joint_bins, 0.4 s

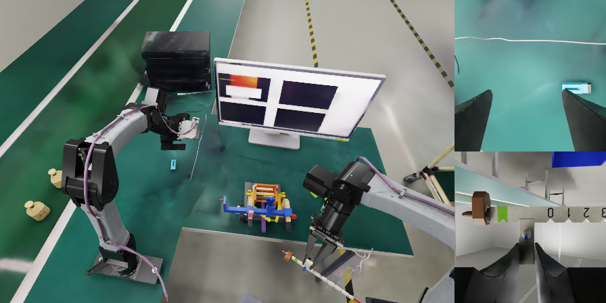R joints 56 104 90 -84 -44 77, 55 -88 215, -63 30 -71, -42 -91 -1, 16. L joints -1 103 83 -43 28 85, 434 360 147, 39 -47 -79, -91 -5 -42, 77. Camera -141 80 869, 60 11 -79, 18 -98 0

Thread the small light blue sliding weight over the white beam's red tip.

128 128 128 128 128 128 0 150 150 131 106 150 137 225
